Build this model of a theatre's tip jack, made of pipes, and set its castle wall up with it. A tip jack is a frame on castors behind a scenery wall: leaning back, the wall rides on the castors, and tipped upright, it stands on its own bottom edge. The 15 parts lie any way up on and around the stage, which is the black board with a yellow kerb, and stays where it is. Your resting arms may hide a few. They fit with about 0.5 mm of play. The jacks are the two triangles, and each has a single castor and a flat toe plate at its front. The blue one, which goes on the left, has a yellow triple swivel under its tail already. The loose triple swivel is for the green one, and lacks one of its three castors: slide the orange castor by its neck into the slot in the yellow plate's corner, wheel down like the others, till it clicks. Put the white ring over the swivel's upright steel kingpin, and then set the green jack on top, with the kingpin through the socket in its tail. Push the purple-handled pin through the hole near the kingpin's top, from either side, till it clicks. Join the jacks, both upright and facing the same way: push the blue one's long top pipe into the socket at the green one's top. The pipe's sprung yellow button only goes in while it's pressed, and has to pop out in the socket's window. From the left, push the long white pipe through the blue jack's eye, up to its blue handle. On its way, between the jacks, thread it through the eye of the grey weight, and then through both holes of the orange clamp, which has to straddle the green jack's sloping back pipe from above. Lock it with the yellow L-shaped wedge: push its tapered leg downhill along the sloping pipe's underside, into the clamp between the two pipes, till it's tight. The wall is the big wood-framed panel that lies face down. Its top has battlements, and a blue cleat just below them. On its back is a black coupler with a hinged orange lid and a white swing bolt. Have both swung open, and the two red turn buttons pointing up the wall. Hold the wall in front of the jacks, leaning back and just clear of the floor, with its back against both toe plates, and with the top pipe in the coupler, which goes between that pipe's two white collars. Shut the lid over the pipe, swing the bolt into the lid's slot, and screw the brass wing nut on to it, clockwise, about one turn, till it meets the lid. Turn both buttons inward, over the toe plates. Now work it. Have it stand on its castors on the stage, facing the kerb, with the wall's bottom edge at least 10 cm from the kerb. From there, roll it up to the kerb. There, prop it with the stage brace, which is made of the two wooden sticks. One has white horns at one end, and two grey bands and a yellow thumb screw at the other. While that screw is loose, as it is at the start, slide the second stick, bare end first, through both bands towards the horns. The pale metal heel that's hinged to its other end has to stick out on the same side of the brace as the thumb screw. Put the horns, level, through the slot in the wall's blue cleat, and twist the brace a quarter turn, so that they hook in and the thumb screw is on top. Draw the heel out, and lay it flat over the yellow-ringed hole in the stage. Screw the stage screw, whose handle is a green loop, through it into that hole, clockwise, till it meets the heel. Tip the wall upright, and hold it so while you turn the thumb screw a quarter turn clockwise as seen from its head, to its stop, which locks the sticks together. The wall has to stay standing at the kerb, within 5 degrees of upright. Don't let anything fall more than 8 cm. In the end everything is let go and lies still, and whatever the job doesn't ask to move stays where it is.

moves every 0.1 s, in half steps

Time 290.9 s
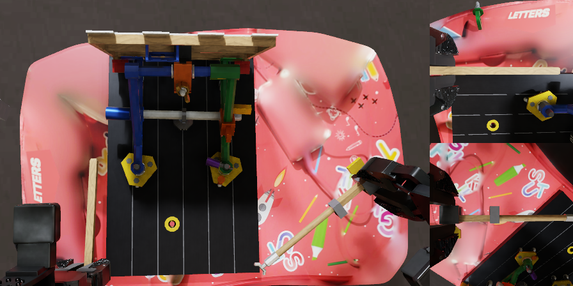C580 R571678264467592520439463571026e632572191 L463690230512598515599487503012e379596196

R498500496475566513490 L547450488503504480490
R500498500479564513490 L551454483501504478490
R500498500479564513490 L551462481501504480490
R498496500477566513490 L557464481501504480490e499506486
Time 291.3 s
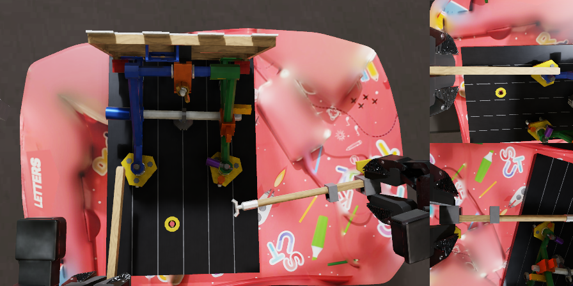C580 R571678263468593519486475596026e632572191 L474681226527595515596473500012e377595195

R496496502479564513490 L557466479501504480490e501510486
R496494504481564513490 L561466481501504478490
R498494506479566513490 L563468483501504476490
R498492508481564513490 L561470485501502478490
